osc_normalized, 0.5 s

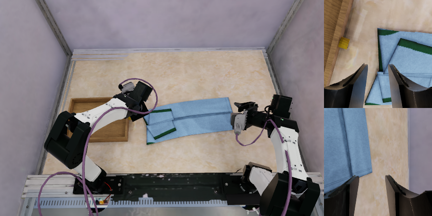R 270 -263 157, 56 69 -47, 66 -2 75, 39. L 303 142 68, 52 7 -85, 39 -91 16, 30. Camera -181 21 949, 50 2 -86, 0 -100 -2

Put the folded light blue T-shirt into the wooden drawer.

[0.000, 0.000, 0.000, 0.000, 0.000, 0.000, 0.07, 0.020, -0.046, -0.001, -0.033, -0.080, 0.064, 0.30]
